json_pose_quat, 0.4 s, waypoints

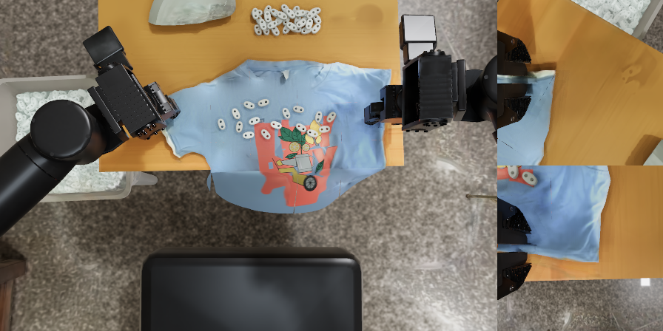R 433 -251 29, -1 0 -100, -3 -100 0, 9. L 434 173 31, 3 3 -100, 52 -85 -1, 9. Camera 307 -5 907, 4 1 -100, -1 -100 -1
{"right": {"position": [0.433, -0.251, 0.029], "rotation": [0.002, -1.000, 0.013, 0.003], "gripper": 0.009}, "left": {"position": [0.434, 0.173, 0.031], "rotation": [0.009, -0.963, -0.270, -0.020], "gripper": 0.009}}

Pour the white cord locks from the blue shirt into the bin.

{"right": {"position": [0.436, -0.244, 0.076], "rotation": [0.000, -1.000, 0.007, -0.002], "gripper": 0.000}, "left": {"position": [0.432, 0.164, 0.078], "rotation": [0.028, -0.962, -0.253, -0.096], "gripper": 0.000}}
